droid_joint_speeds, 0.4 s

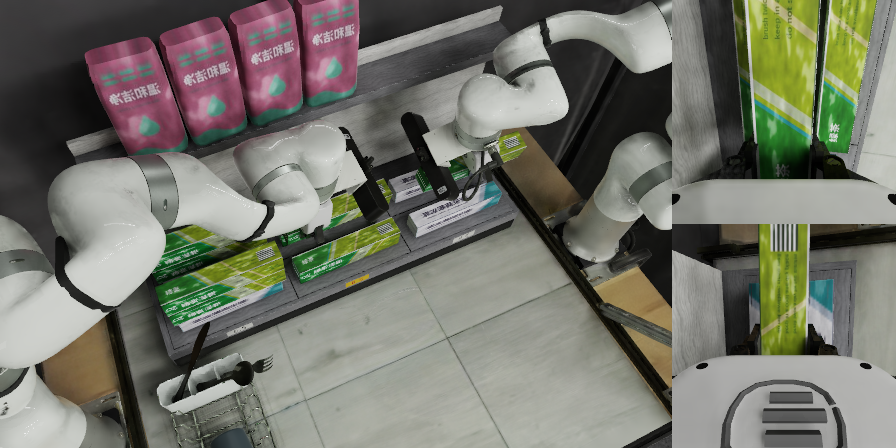R joints -5 -26 -15 36 -26 73 -6, 180 -306 205, 22 -28 -93, -97 0 -23, 39. L joints 23 14 -8 72 15 60 6, 192 49 180, 18 7 -98, -98 -4 -18, 35. Camera -322 210 1070, 47 -21 -86, -40 -92 1

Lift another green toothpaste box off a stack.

[-0.02, 0.10, -0.03, 0.03, -0.01, -0.08, -0.03, 0.71, 0.00, 0.00, 0.00, 0.00, 0.00, 0.00, 0.00, 0.71]
